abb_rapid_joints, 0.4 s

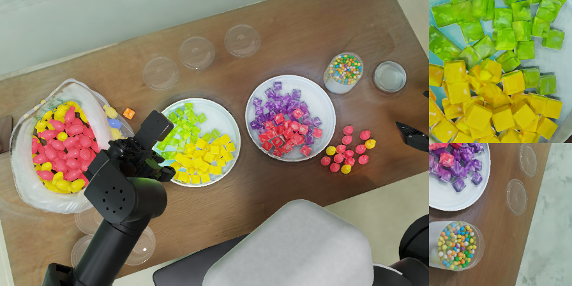R joints 31 -7 -61 -138 -2 44 78, 267 -453 204, 77 29 -57, 34 -94 -2, 92. L joints -28 27 -47 -114 -39 81 -86, 389 76 68, 3 -37 -93, -93 -36 11, 27. Camera 165 47 1105, 21 -9 -97, -41 -91 0
T_ROB_R: MoveAbsJ [30.6,-6.7,-60.8,-138.1,-1.6,43.8,77.8], vmax, fine, tool0;
T_ROB_R: g_MoveTo 92.4;
T_ROB_L: MoveAbsJ [-27.9,26.9,-47.1,-114.4,-38.6,80.6,-85.7], vmax, fine, tool0;
T_ROB_L: g_MoveTo 26.8;

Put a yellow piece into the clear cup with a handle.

T_ROB_L: MoveAbsJ [-26.7,25.5,-46.6,-112.8,-38.5,79.1,-83.9], vmax, fine, tool0;
T_ROB_L: g_MoveTo 25.6;
